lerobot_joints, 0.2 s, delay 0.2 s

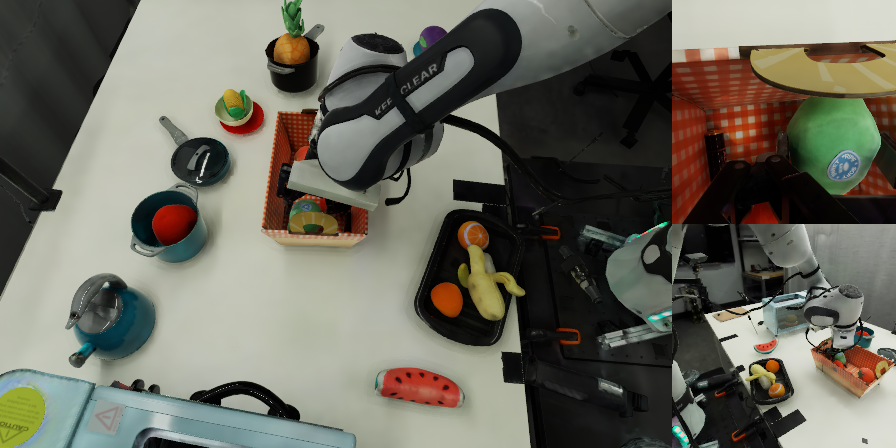R joints -12 28 5 -121 42 158 46, 624 -62 51, 28 25 -93, 96 -6 27, 64. Camera 551 312 748, 2 -46 -89, -100 -8 2
{"j1.pos": -12.1, "j2.pos": 27.7, "j3.pos": 4.8, "j4.pos": -120.8, "j5.pos": 41.6, "j6.pos": 158.1, "j7.pos": 46.3, "grip.pos": 72}

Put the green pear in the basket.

{"j1.pos": -11.8, "j2.pos": 20.8, "j3.pos": 2.4, "j4.pos": -124.0, "j5.pos": 39.1, "j6.pos": 154.0, "j7.pos": 48.4, "grip.pos": 73}
